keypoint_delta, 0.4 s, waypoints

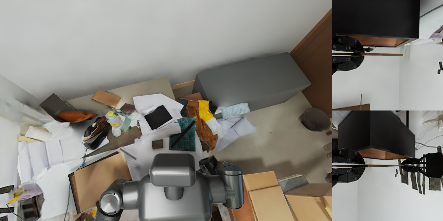R -239 1187 12, -99 -1 12, 1 -100 -1, 6. L -430 1190 -105, -60 0 80, -1 -100 -1, 6. Camera 1394, -1 91 41, 100 1 0

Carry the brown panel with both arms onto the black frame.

R481502495499495491499508491 L489503483490506493490494493
